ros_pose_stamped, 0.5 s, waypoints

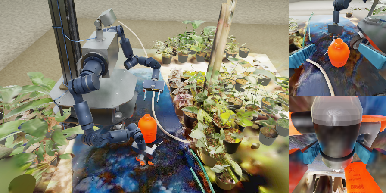R 342 -313 29, 14 32 -94, -91 41 0, 62. L 340 24 296, -9 -88 -47, -99 10 0, 92. Camera 461 -1558 1410, -9 82 -56, 99 11 0
right_pose: {position: {x: 0.3422, y: -0.3134, z: 0.0290}, orientation: {x: -0.535, y: 0.826, z: 0.098, w: 0.147}}
right_gripper: {position: 0.0617}
left_pose: {position: {x: 0.3398, y: 0.0236, z: 0.2961}, orientation: {x: 0.574, y: -0.637, z: 0.346, w: 0.381}}
left_gripper: {position: 0.0920}

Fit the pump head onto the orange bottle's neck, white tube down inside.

right_pose: {position: {x: 0.3410, y: -0.3074, z: 0.1096}, orientation: {x: -0.536, y: 0.826, z: 0.097, w: 0.148}}
right_gripper: {position: 0.0449}
left_pose: {position: {x: 0.3399, y: 0.0236, z: 0.2961}, orientation: {x: 0.574, y: -0.637, z: 0.345, w: 0.381}}
